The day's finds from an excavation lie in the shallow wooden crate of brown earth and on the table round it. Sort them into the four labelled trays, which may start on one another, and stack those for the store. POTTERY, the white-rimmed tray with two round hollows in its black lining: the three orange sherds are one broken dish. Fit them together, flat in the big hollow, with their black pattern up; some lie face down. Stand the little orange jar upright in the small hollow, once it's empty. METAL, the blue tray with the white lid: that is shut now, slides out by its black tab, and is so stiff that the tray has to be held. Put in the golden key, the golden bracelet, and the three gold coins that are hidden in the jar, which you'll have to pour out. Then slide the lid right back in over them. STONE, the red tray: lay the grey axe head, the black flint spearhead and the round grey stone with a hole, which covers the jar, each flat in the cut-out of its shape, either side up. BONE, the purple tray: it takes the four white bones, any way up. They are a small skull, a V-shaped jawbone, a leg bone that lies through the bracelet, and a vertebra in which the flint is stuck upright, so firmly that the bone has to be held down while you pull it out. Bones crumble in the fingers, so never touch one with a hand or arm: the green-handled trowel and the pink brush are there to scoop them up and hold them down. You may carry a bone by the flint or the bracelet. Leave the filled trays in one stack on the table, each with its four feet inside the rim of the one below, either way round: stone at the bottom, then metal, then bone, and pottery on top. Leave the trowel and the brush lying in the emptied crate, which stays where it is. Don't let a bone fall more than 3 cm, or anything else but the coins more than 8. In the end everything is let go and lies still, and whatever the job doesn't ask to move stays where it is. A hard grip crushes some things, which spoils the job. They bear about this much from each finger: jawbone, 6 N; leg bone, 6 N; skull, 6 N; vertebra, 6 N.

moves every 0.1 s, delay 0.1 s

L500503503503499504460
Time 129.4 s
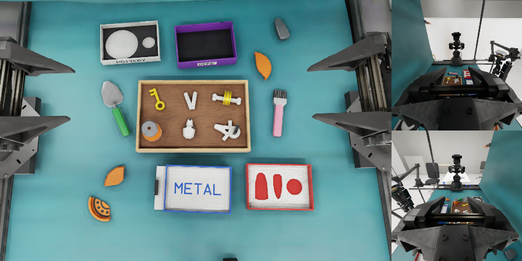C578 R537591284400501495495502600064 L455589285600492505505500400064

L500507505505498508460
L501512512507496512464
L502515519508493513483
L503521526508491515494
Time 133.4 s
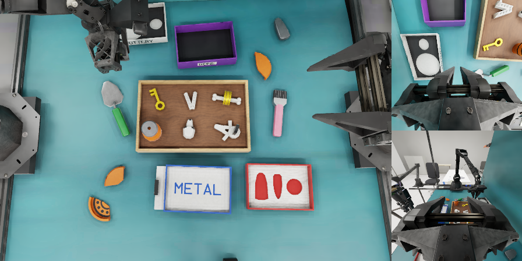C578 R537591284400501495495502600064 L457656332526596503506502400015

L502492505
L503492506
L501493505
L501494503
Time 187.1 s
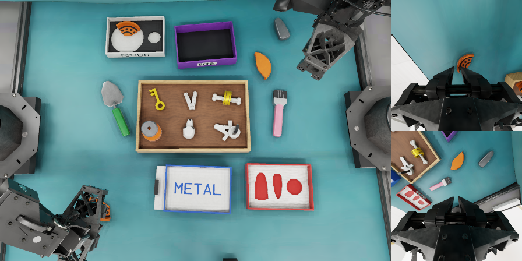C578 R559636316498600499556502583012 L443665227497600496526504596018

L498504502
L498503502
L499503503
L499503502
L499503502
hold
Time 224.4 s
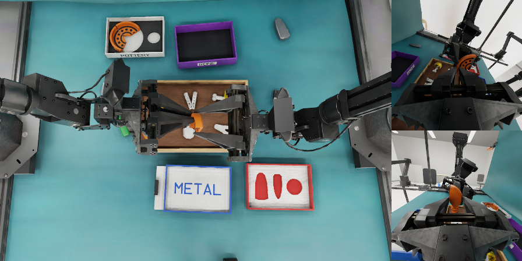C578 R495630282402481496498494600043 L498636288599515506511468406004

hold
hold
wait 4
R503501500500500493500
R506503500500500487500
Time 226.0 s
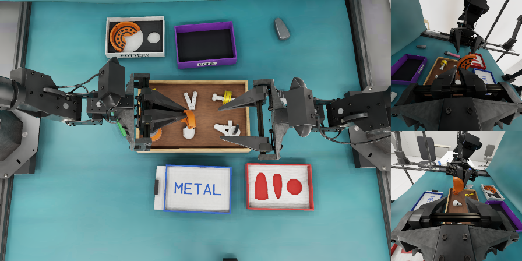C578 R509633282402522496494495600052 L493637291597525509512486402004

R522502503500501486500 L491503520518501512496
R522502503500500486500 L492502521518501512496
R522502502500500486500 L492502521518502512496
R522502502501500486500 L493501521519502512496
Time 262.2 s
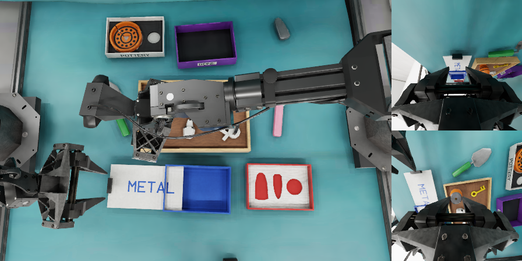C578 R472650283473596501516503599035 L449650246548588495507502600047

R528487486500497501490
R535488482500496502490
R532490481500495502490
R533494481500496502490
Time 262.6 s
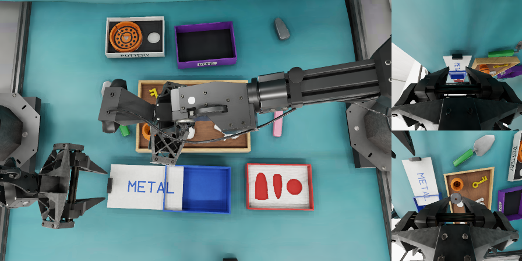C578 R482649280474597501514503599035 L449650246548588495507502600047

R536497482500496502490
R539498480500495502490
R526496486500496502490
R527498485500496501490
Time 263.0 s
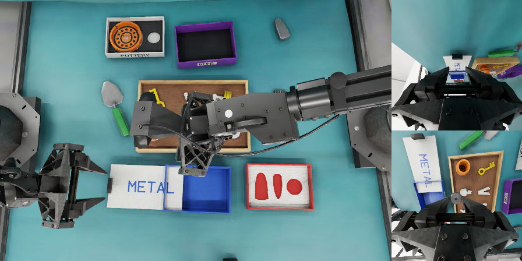C578 R494649275473596500510503599035 L449650246548588495507502600047

R532500485500496501490
R538501482500495501490
R526500485500495501490
R528501486500495501490
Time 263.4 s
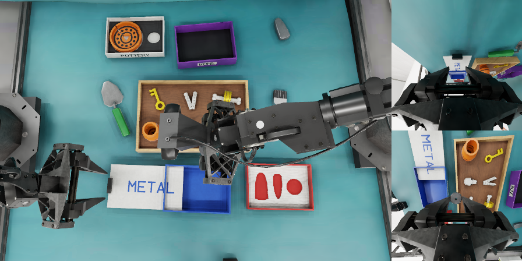C578 R504650271473596499506503600035 L449650246548588495507502600047

R533503486500495501490
R539504482500494501490
R527503486500495501490
R528504486500494500490
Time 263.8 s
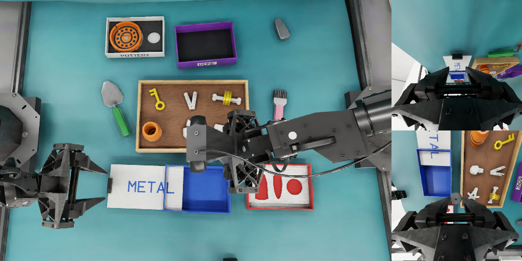C578 R516651266472596497500503600035 L449650246548588495507502600047

R533504486500493500490
R540505483500492500490
R529505487500494500490
R529505487500494500490
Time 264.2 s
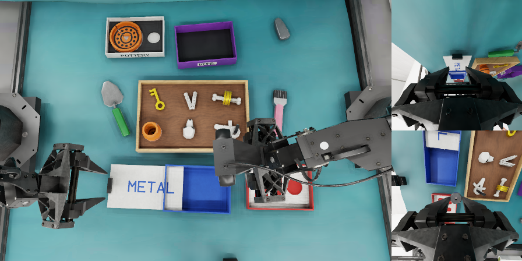C578 R525652263472596495494503600035 L449650246548588495507502600047

R534507487500493499490
R540507483500490499490
R529506487500492499490
R529507488500492500490
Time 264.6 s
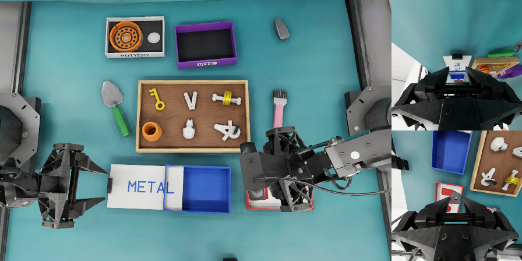C578 R536653258473596493486503599035 L449650246548588495507502600047

R534509487500491500490
R539511484500490499490
R528509489501493499490
R522513492501494499490
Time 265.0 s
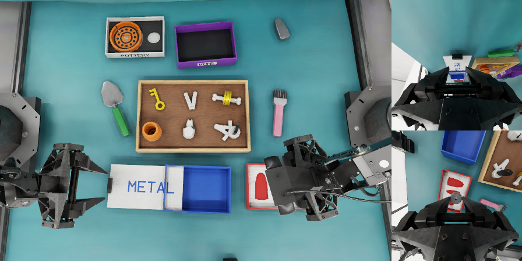C578 R546654254473596490477504597035 L449650246548588495507502600047

R520516494501495499490
R520518494501495499490
R518516495501495499490
R513515497501496499490
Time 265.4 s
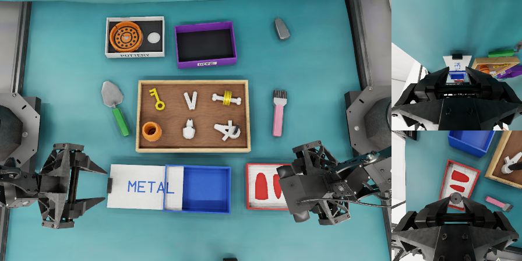C578 R552658252473596489472503596035 L449650246548588495507502600047

R510516499
R507516500
R507516500501498498490
R508516500501498497490
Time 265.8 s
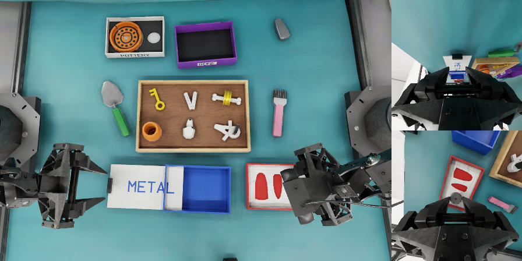C578 R553661251472595488471504596035 L449650246548588495507502600047

R507514500501498497490
R507513500501499498490
R506513501
R507512501502499498490
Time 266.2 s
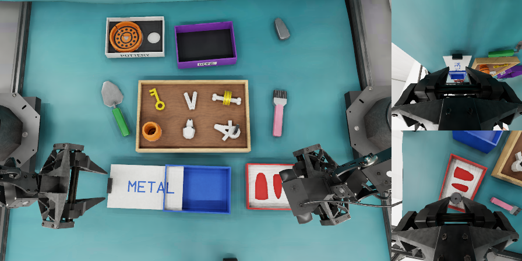C578 R553663251472595487471504595035 L449650246548588495507502600047

R507509501502498497490
R507508501502498497490
R506508501502499497490
R506508501502499497490
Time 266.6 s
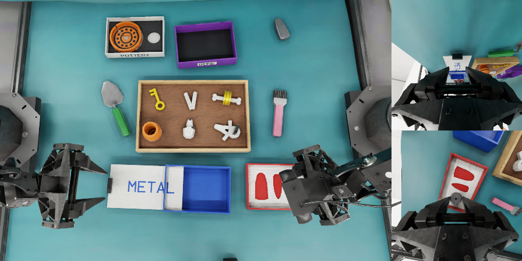C578 R553664251473595487470504595035 L449650246548588495507502600047

R506507502502499498490
R504505501
R503504501
R501502500
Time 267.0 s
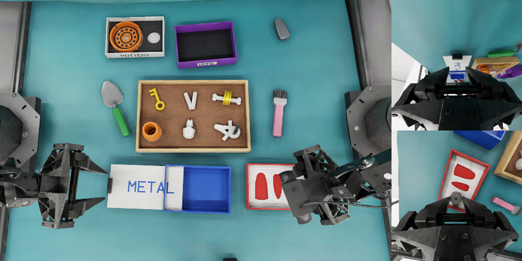C578 R555665251474596489470503595035 L449650246548588495507502600047

hold
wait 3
R501502500500500499490
R502504500
R500504499
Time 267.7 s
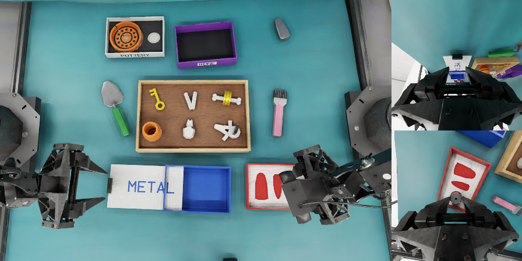C578 R555666251475596489470503595035 L449650246548588495507502600047

R501505499501499499490
R500505499
R500504499
R499502499
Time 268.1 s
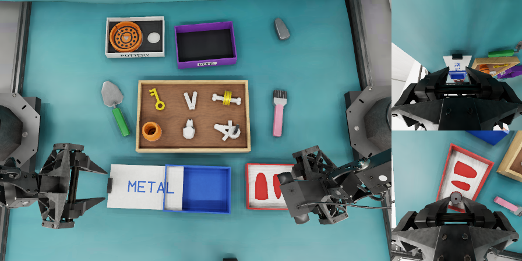C578 R555668251476597490469502595035 L449650246548588495507502600047

hold
hold
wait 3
R500500500500500500514
R500500500500500500512
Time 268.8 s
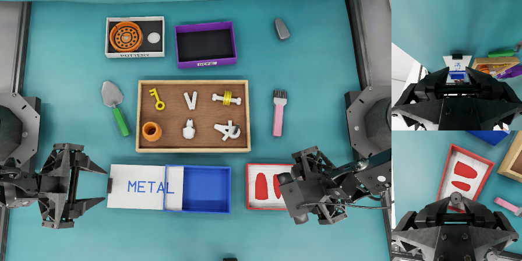C578 R555668251476596490469502595036 L449650246548588495507502600047

R500500499499500500510
hold
hold
hold
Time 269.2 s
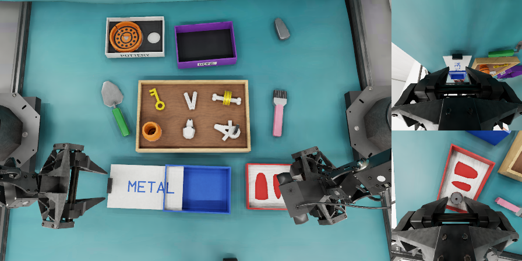C578 R555668251476596489470503595046 L449650246548588495507502600047

R500499501
R499498501
R499485501
R500474502
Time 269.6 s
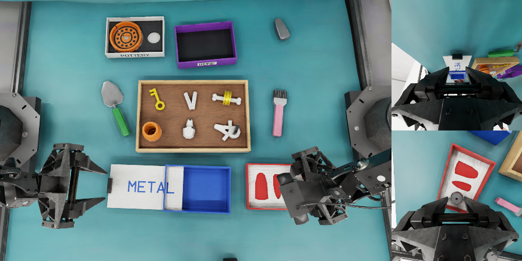C578 R556668251477597489469503595046 L449650246548588495507502600047

R498470500
R494471498
R494480497
R494488497
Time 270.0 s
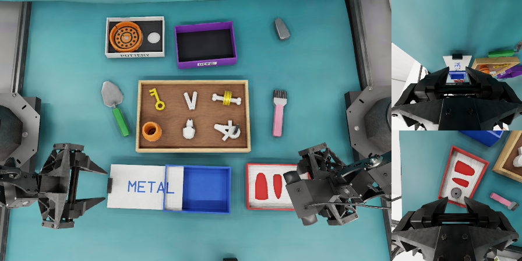C578 R557661252478597490469503595046 L449650246548588495507502600047

R494492497
R494493497
R494494497
R493493497
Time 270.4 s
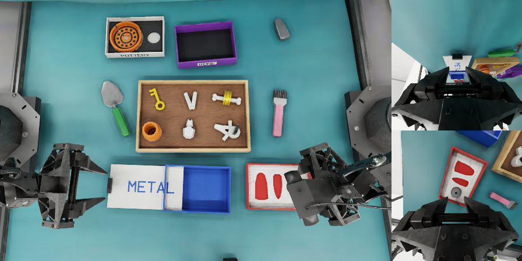C578 R557659251477597490469503595046 L449650246548588495507502600047

R495495498
R497497499
R499499500
hold
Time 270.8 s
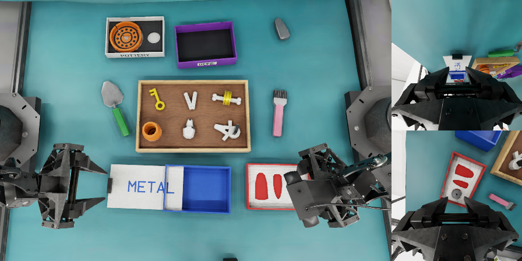C578 R555658251476596489469503595046 L449650246548588495507502600047

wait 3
R494497503500502501517
R489495505499503503517
R477489510496505509509
R469484513492507514500
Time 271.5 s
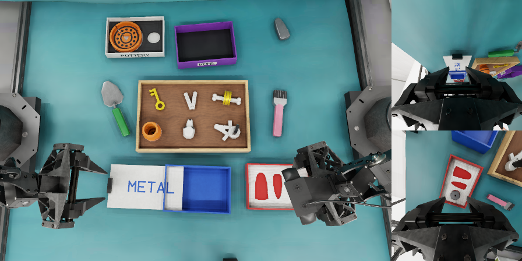C578 R553657252473596488472504596062 L449650246548588495507502600047

R474488511494506512500
R476490513495506511500
R475491514496506511500
R470489517496507512500
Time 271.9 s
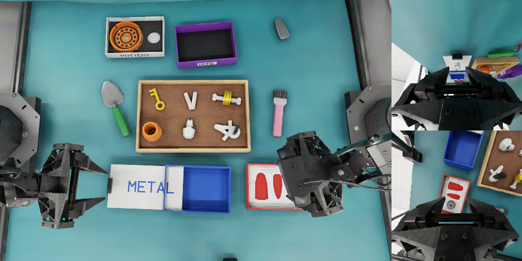C578 R542651255457589483478508597062 L449650246548588495507502600047

R467491516496506511500
R464492516497505511500
R461493516497506511500
R470495512498505508500
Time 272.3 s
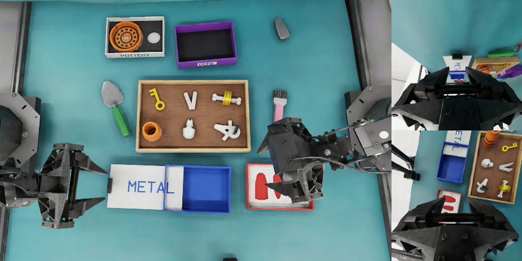C578 R530647261444581483485510598062 L449650246548588495507502600047

R470498512499504508500
R466501513499504508500
R460500516499505509500
R469500513500504507500
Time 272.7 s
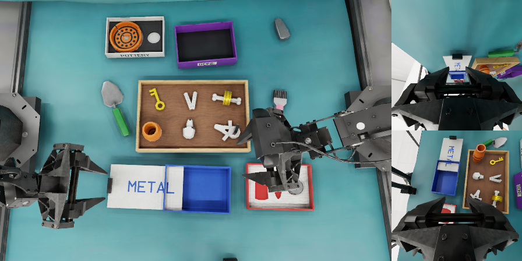C578 R518646266435574485490511599062 L449650246548588495507502600047

R469501513500503507500
R466502512500503508500
R461503516501503509500
R469501512500503507500
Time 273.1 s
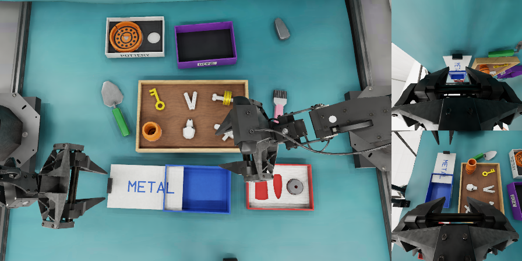C578 R506645271427568488492510599062 L449650246548588495507502600047

R469502512500503507500
R466504513500503508500
R463504515501503509500
R471503513501503507500
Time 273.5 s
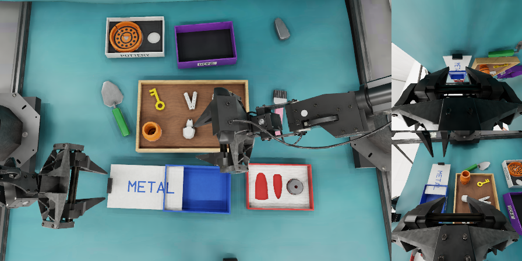C578 R495646276421561491495509599062 L449650246548588495507502600047

R475502510501502507500
R477502508501501508500
R479503509501501507500
R483502507501501506500
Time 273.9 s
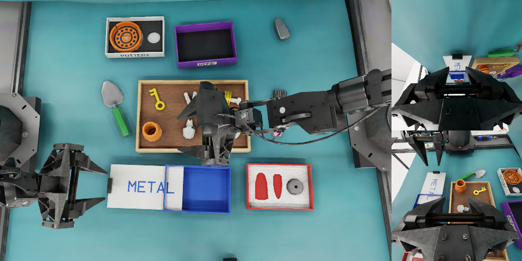C578 R485647280415553494497507600062 L449650246548588495507502600047

R486502506501500505500
R488501504501500504500
R492501503
R493500503500500504500
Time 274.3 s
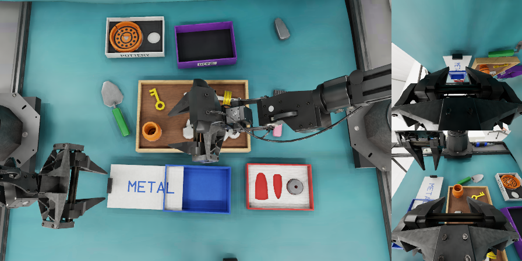C578 R481647282413549494497506600062 L449650246548588495507502600047

R493500503501500506500
R491500504502500507500
R492501503502500507500
R494500502501500505500
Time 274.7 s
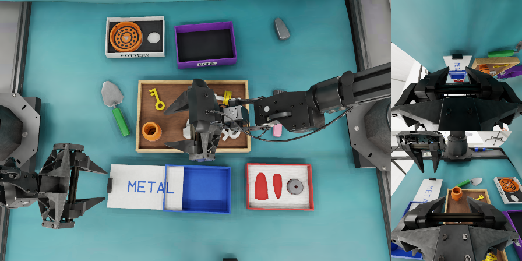C578 R479647283410544495496504600062 L449650246548588495507502600047

R497500501
R498499500
hold
hold
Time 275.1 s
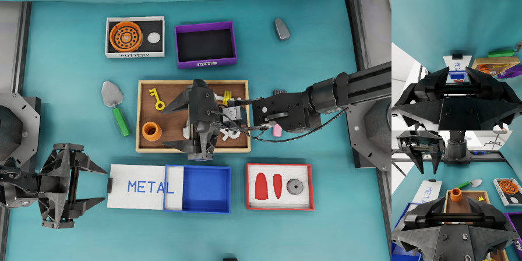C578 R478647283409541495496504600062 L449650246548588495507502600047

hold
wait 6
R497503500
R494506500
R490511500
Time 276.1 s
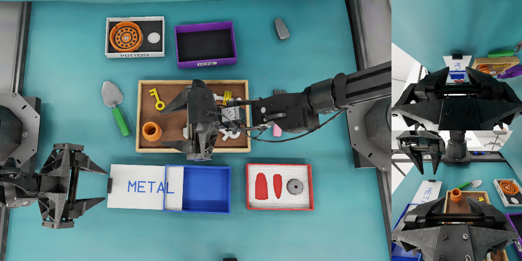C578 R477648283409541495496503600062 L449650246548588495507502600047

R487514499
R490511499
R491510500
R492509499
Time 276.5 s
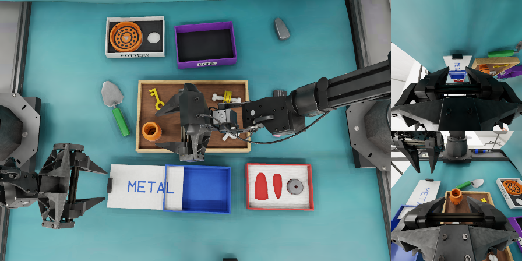C578 R473652283409541495496503600062 L449650246548588495507502600047

R492508500
R494507500
R494505500
R494505499
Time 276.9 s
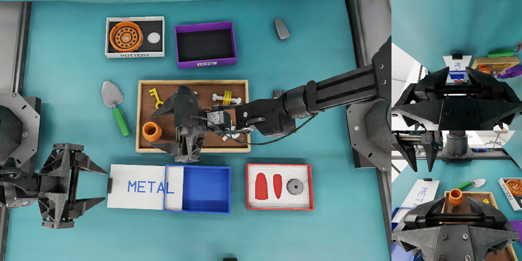C578 R471655283409541495496503600062 L449650246548588495507502600047

R495504500
R496504499
R496503500
R497502499
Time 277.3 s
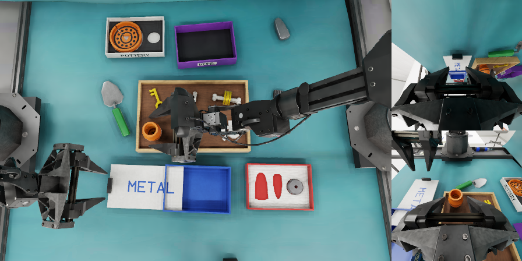C578 R469657283409541495496503600062 L449650246548588495507502600047

R498500499
hold
R500498499
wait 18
R500499500500500501460
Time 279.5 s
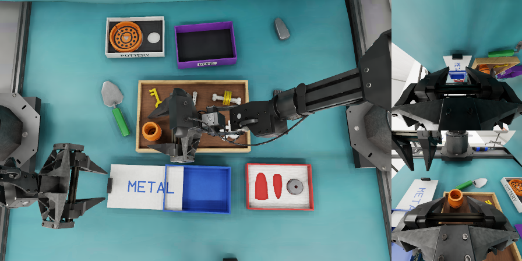C578 R469658283409541495496503600062 L449650246548588495507502600047

R499498500500500501460
R500499500500500500460
R500499500500500500460
R500500500500500500460
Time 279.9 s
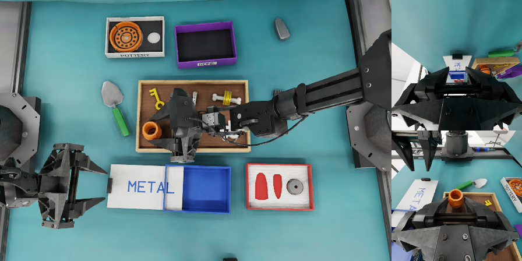C578 R469658283409541495496503600041 L449650246548588495507502600047

R500500500500500500460
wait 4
R500497500
R500494500
R501482498499500501490
R503474494498500501490
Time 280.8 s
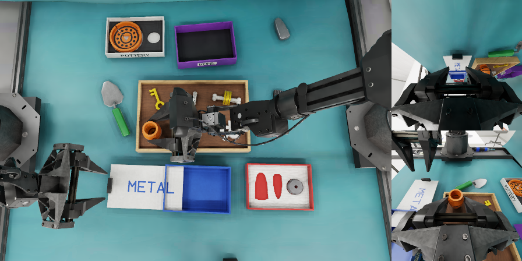C578 R469656283409541495496503600041 L449650246548588495507502600047

R506464489494500501490
R509461483491501501490
R514465475487501501490
R518474470484501501490
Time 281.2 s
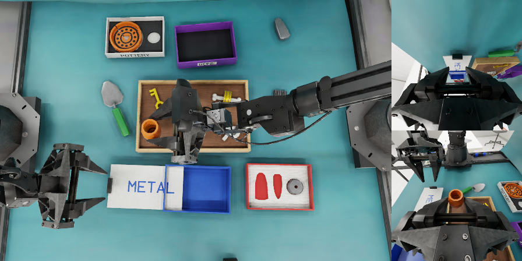C578 R471645280408539494498511599041 L449650246548588495507502600047

R521487466481502501490
R521494464480502502490
R522499464479502501490
R522499464479501501490
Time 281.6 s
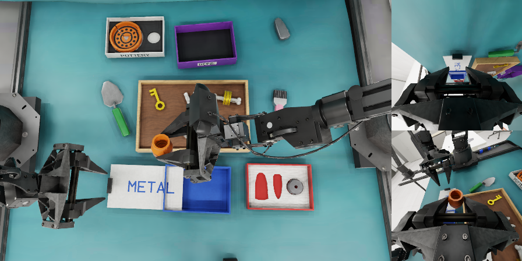C578 R478640269407536488501534594041 L449650246548588495507502600047

R522500465479501501490
R521500466480500501490
R522502465480500500490
R522501465480500499490
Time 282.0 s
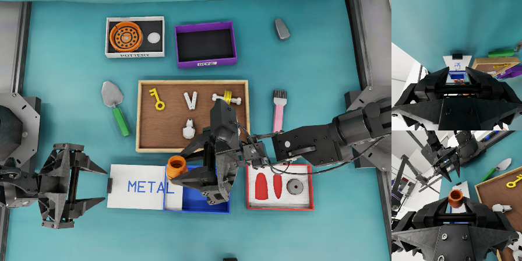C578 R486639257407531481503558581041 L449650246548588495507502600047

R515502476487499499490
R513503479489499499490
R513504481488499499490
R513504480488499499490
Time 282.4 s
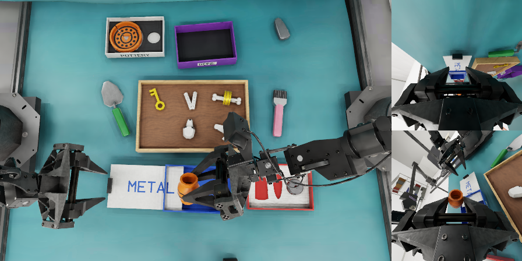C578 R491640249407528476505572569041 L449650246548588495507502600047

R510503483493498499490
R508506487495499499490
R507506489494499499490
R508506488494499499490
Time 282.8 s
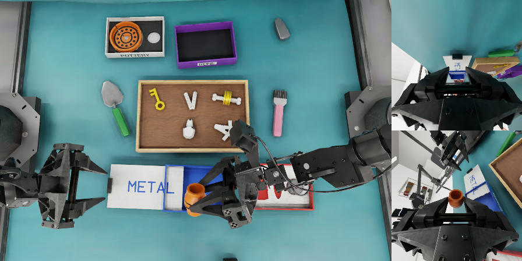C578 R494640244407526473505580560041 L449650246548588495507502600047

R508508489496499499490
R507508490496499498490
R505510492498499498490
R505511494498499498490
